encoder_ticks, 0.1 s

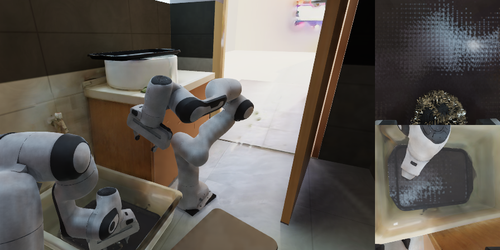R joints -15 -65 18 -151 -3 94 26, 85 -169 459, 34 -3 -94, 94 -8 34, 78. L joints 9 18 -3 -151 3 169 3, 142 7 43, -1 0 -100, -50 -86 1, 61. Camera -418 477 864, 40 -83 -38, -90 -44 0
1875,1309,2249,328,2016,3121,2339,78,2152,2255,2018,330,2080,3975,2085,61

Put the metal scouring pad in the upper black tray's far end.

1875,1309,2249,328,2016,3121,2339,78,2141,2293,2034,350,2091,3992,2076,63
